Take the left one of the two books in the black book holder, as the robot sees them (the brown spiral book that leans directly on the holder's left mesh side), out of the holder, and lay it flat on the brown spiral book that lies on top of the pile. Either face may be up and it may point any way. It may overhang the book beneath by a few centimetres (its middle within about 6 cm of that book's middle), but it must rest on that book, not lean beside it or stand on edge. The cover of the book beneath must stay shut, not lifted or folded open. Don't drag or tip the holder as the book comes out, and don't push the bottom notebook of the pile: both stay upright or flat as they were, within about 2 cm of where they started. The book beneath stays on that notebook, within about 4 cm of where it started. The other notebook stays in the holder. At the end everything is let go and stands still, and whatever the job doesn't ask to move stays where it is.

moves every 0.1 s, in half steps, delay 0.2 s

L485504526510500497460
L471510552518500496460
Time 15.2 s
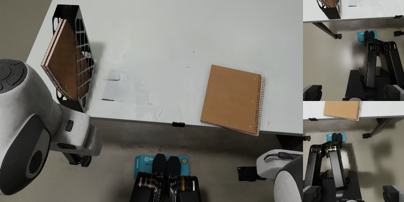C558 R578645290500600502599500486077e559581171 L451645307499600502599501487078e436581187

L459516566521500493476
L450526575524500495500
L445532582524500495508
L447534582522502497500
L447534584522502497500
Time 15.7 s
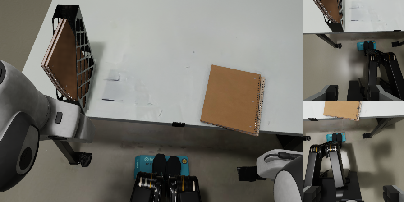C558 R578645290500600502599500486077e559581171 L446645317504599516599498488037e435580189

L447532586522502497500
L450532581522502497500
L451532583522502495500
L453530585523502493500
L459528584521502493500
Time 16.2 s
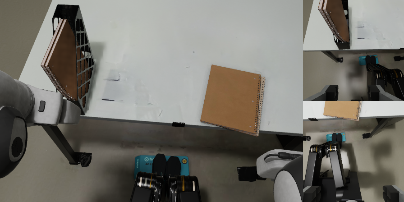C558 R578645290500600502599500486077e559581171 L436648332507594533599497488037e434576198

L459528588523502493500
L462526590523502493500
L463524588521502493500
L473522568513502494500
L478520560512502496500
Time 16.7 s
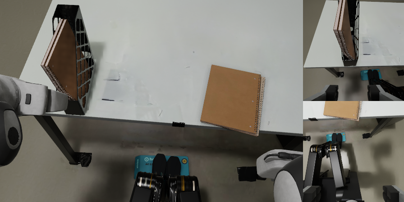C558 R578645290500600502599500486077e559581171 L428651345511586549599495488037e432574209

L481516555512502496500
L483514551512500498500
L482514545510500499500
L485514538508500499500
L486514534506500501500
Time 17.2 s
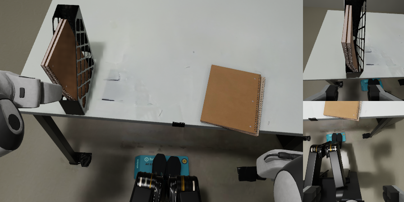C558 R578645290500600502599500486077e559581171 L423653354514581557599492487037e429573219

L488512532506500501500
L488512532
L488512532506500501500
L490512528
L493512523
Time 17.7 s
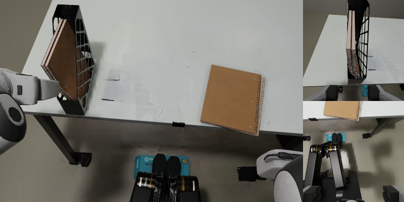C558 R578645290500600502599500486077e559581171 L421653358515578561599491487037e428573223

L494512517
L496510515
L496510513
L498510512
L497510510
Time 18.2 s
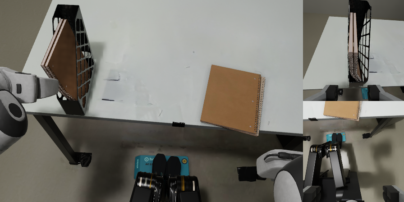C558 R578645290500600502599500486077e559581171 L420653360515577562599491486037e428573225

L499508508
L499506506
hold
hold
L499496496
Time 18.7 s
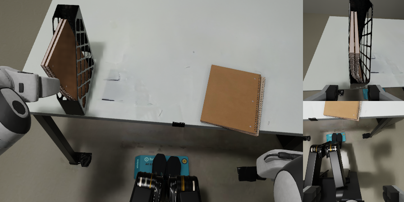C558 R578645290500600502599500486077e559581171 L420655362514577562599493487037e429573228

L499496496
L501498496
L501498496
L501498496
L501498496
L501498496
L501498496
L501498496
L501498496
L501498496
L501498496
L501498496
L501498496
L501498496
L501500496
L501502496
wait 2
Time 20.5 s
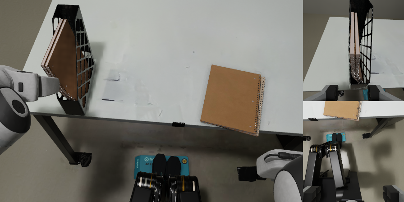C558 R578645290500600502599500486077e559581171 L420655362514577562599493487037e429573228

hold
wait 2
L505510524488502502500
L510522545476502503500
L513530567466502505500
L507536584463498509500
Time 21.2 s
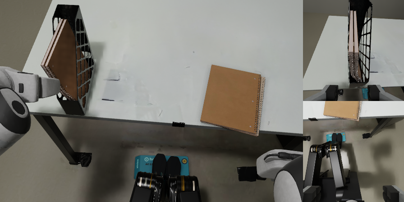C558 R578645290500600502599500486077e559581171 L421655361516578560599491485037e429573229

L501540585465496513500
L499542581472496514500
L498538571478496513500
L496532561481496511500
L495524553485494508500
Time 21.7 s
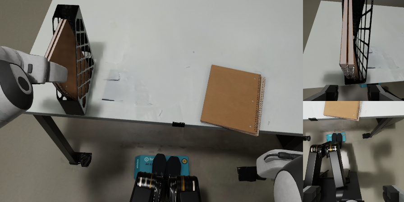C558 R578645290500600502599500486077e559581171 L424658370517587546598489484037e435573239

L493518541489494508500
L495514539493494505500
L497514537493496505500
L497514539495496505500
L497516541495496505500
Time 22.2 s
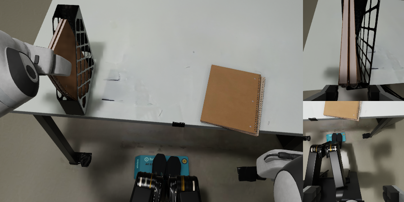C558 R578645290500600502599500486077e559581171 L424660375515590542598491485037e439574247

L499516540494494503500
L499518534494494503500
L500516530494494503500
L500516526496494501500
L499514524496496501500
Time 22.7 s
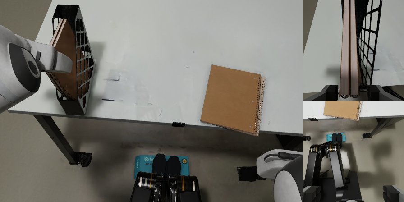C558 R578645290500600502599500486077e559581171 L424661377514590541598492485037e440575249

L499514524496496501500
L499514524496496503500
L499514522
L500512516
L499508510
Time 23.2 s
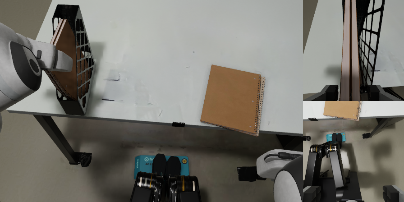C558 R578645290500600502599500486077e559581171 L424661379513590541599492485037e441576251

hold
L500496498
L499492494
L501492494
L501494494
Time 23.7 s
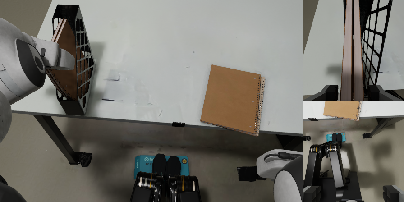C558 R578645290500600502599500486077e559581171 L424663381512591540599493487037e443577254

L503494492
L503494492
L503494492
L503496492
L503498494
L501500494
L501502494
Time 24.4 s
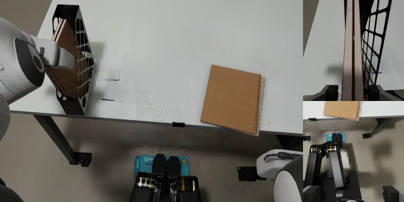C558 R578645290500600502599500486077e559581171 L424662381512591540599493487037e443577254

L501504494
L501502496
hold
hold
hold
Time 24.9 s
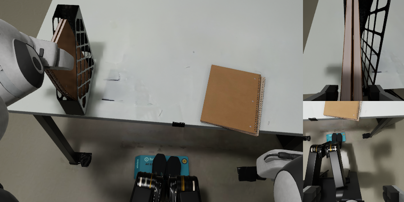C558 R578645290500600502599500486077e559581171 L424662380513591540599492487037e442576253

hold
L498500502500500500475
L500500502500500500475
L500500502500500500490
L498500502500500500491
L498498500501500504491
L497496496501500506490
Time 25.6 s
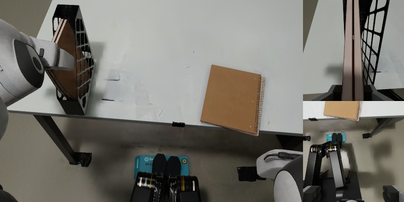C558 R578645290500600502599500486077e559581171 L424662380513591540599492487022e442576253

L497496492501500506490
L496498488
L494500489
L494502489
L495502491
L495502493
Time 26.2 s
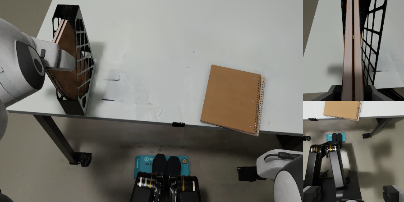C558 R578645290500600502599500486077e559581171 L425662380511591540599494486022e442576252

L495502495
L495502495
L495502495
L495502497
L495502497
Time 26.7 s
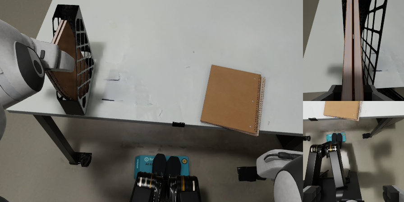C558 R578645290500600502599500486077e559581171 L425662379511591540599494487022e442576251

L498502498
hold
hold
hold
hold
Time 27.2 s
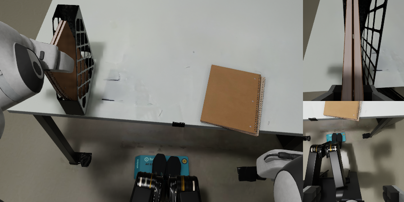C558 R578645290500600502599500486077e559581171 L424662378511591540599494487022e441576251

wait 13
L498502502500500502514
L498502502500500502505
hold
L503498506500498498495
L503494508
L503494508
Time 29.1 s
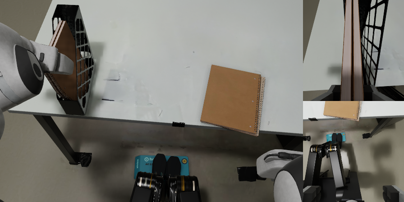C558 R578645290500600502599500486077e559581171 L424663378510591539599495486024e441576251

L503494508
L503494508
L501496492
L499498476
L499500462499500496500
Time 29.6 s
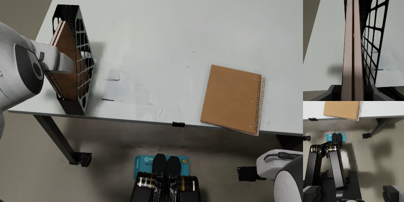C558 R578645290500600502599500486077e559581171 L424663378510591540599495487025e441576250

L498500452
L497498448
L493496450
L492494455501502496500
L490496457
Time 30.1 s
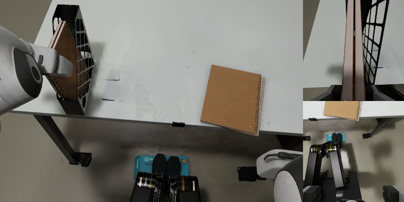C558 R578645290500600502599500486077e559581171 L423663375510591539599494488025e440575249

L493496465
L488498471
L483500478
L481500482
L486500484
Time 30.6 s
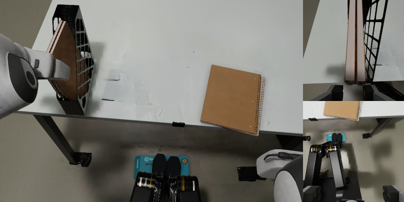C558 R578645290500600502599500486077e559581171 L422663372511591539599493489025e438574246

L492500485
L494500485502506500500
L496500484502506500500
L496500484502506500500
L496498486
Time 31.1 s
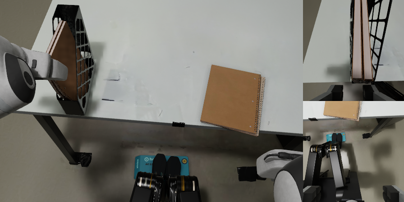C558 R578645290500600502599500486077e559581171 L420663372511591539599493489025e438574246

L498496488
L503496492
L505496495
L506498499
L504500501
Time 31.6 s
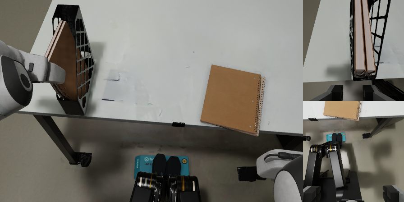C558 R578645290500600502599500486077e559581171 L419663370512591539599493487025e437574244

hold
L499502504
L499502504
L499502504
L499502504
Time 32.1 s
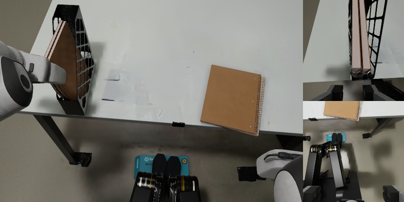C558 R578645290500600502599500486077e559581171 L420663369512591540599493486025e437574243

L499502504
L499502504
L499502504
L499502504
L499502504
L499502504
L499502504
L499502504
L499502504
L500502512
L501500522
L502498528
L504498532
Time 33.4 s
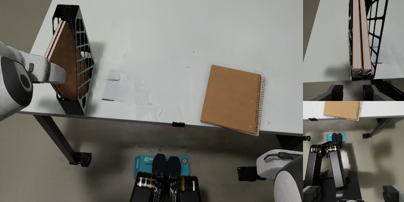C558 R578645290500600502599500486077e559581171 L420663370513591540599492487025e437574244

L504498532
L504500530
L503500524
L503498522
L503496522
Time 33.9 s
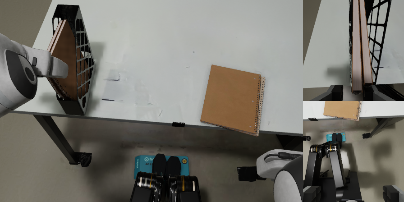C558 R578645290500600502599500486077e559581171 L421663375512590541599493487025e439575248

L503496522
L502496516
L501498510
L501498504
hold
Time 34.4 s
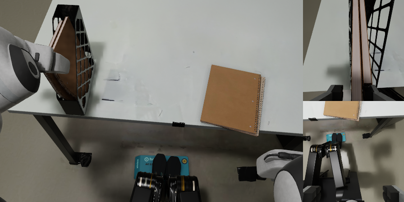C558 R578645290500600502599500486077e559581171 L421663378511591541599493487025e441576251

hold
L500496500
L500496502
hold
hold
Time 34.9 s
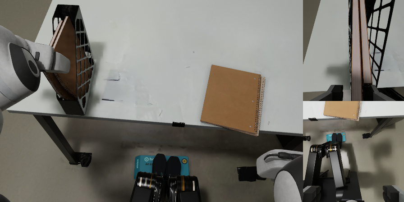C558 R578645290500600502599500486077e559581171 L421663379512591540599493487025e441576252

hold
hold
hold
L506500499500500500475
L512498498500500500475
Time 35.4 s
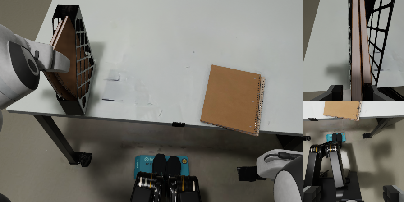C558 R578645290500600502599500486077e559581171 L421663379512591540599493487025e441576252

L510498499500500500488
L508498497500500500488
L512470500503498504488
L516444502503496510490
L525412519504494516490
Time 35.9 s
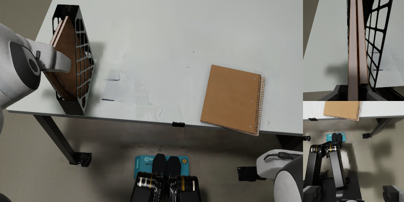C558 R578645290500600502599500486077e559581171 L422663379512591539599493486011e441576252

L531384532506492517490
L536362529508490517490
L533352524508490517490
L529346506508490515490
L521346491506492513490
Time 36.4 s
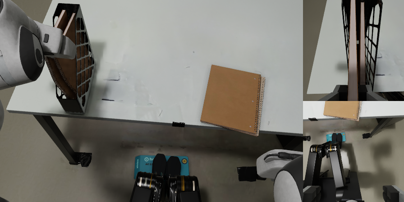C558 R578645290500600502599500486077e559581171 L426650385501592540599504489011e442576251

L511342476503494510490
L504340467503494506490
L498370442498494502490
L493400420494494503490
L492430408492496503490
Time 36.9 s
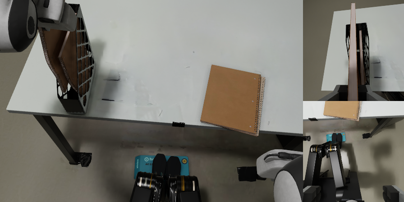C558 R578645290500600502599500486077e559581171 L430625385494592540599511491011e440574245

L492452396492496501490
L491464388492496501490
L490474380490496501490
L491480404496496503490
L491482402496496503490
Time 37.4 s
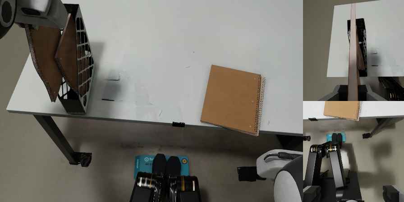C558 R578645290500600502599500486077e559581171 L429615372493595532599511490011e435573236

L488482399494494503490
L489482386492494503490
L490482409497494505490
L489482405499496504490
L488484399496496503490
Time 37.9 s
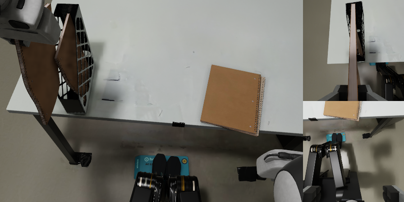C558 R578645290500600502599500486077e559581171 L428613357493597523599509489011e431572225

L489486386492496503490
L490486409497494505490
L514500423499496494490
L540516434502496486490
L552528440499498480490
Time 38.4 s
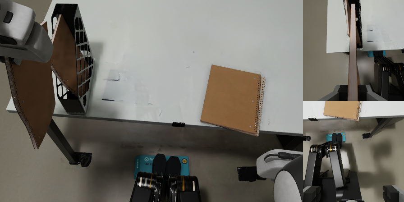C558 R578645290500600502599500486077e559581171 L428611343494599516599508487011e427573215

L571536456502498473490
L579538473504498469490
L585540488507498465490
L563530491508498473490
L562532496508496473490
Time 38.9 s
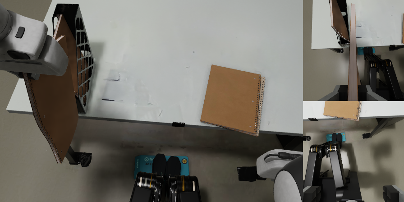C558 R578645290500600502599500486077e559581171 L439616337508599513599494486011e425574211

L564532497508496469490
L577536500507496465490
L558528498506498473490
L560532498504498473490
L567534501506498469490
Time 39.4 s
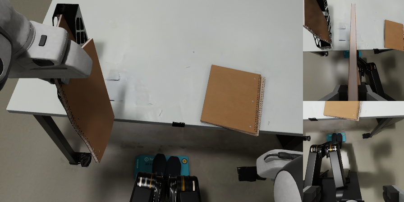C558 R578645290500600502599500486077e559581171 L453623339526596514596477484011e424574212

L575540506505498465490
L559534504506500473490
L559538506504498473490
L564540510506498471490
L574546512506498467490
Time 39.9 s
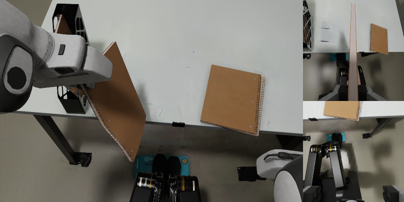C558 R578645290500600502599500486077e559581171 L465629340542590515590460484011e422574214

L560540508505498475490
L562542508505496475490
L566542509504494473490
L574548510506494469490
L557540506505494477490
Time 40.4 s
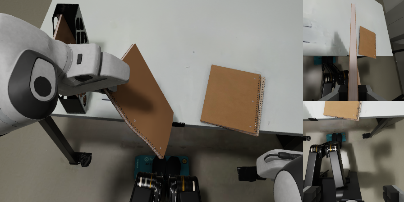C558 R578645290500600502599500486077e559581171 L478637343557581517582445485011e422574220

L557544506503494477490
L561546506502492473490
L570550509504490469490
L553544505503492479490
L555548505504490481490
